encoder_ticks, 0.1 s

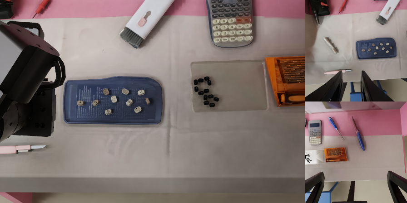R joints -14 77 98 -83 -7 -11, 278 -359 303, 48 1 -87, -2 -100 -2, 98. L joints -38 68 61 -60 -16 -31, 237 183 171, 47 -2 -88, -6 -100 -1, 30. Camera -6 -1 835, 34 3 -94, 1 -100 -3
1890,2928,3168,1103,1968,1921,98,1614,2821,2742,1367,1865,1692,30

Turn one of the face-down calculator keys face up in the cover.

1890,2928,3168,1103,1968,1921,98,1484,2915,2650,1501,1792,1508,30
